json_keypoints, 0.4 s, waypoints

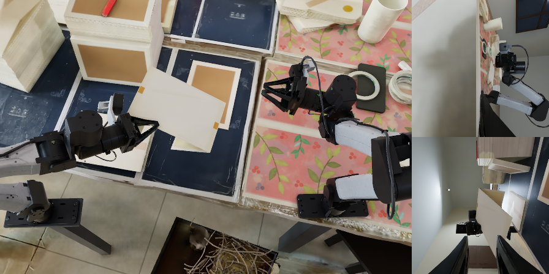R 264 -218 222, 27 96 2, 3 1 -100, 33. L 162 83 223, 45 -84 -31, -3 -36 93, 2. Camera -256 -29 1026, 43 -2 -90, -3 -100 1
{"right": {"points": [231.0, -333.6, 219.1, 263.1, -218.6, 248.1, 264.7, -217.9, 194.9]}, "left": {"points": [107.7, 183.3, 259.5, 161.2, 78.7, 232.8, 161.8, 86.5, 212.3]}}

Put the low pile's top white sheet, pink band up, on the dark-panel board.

{"right": {"points": [199.9, -299.8, 199.5, 233.9, -184.9, 231.5, 233.5, -184.4, 168.9]}, "left": {"points": [113.1, 163.9, 283.2, 168.9, 58.5, 266.7, 179.8, 68.3, 253.1]}}
